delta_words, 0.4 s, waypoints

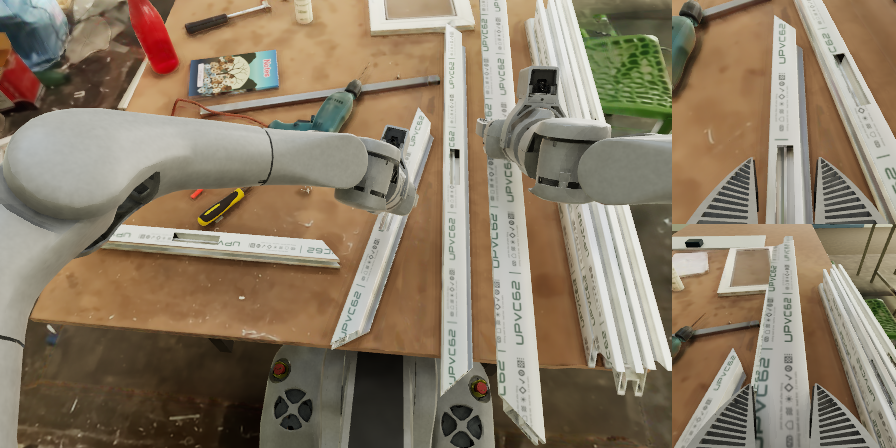R 252 626 573, 8 66 75, 99 1 -11, 59. L 68 764 524, 16 86 48, 94 1 -34, 61. Camera 833, -5 85 52, 100 6 0

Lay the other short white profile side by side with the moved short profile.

R right 0 tipaway 0 close 41 L left 1 down 33 near 1 tipaway 0 open 2
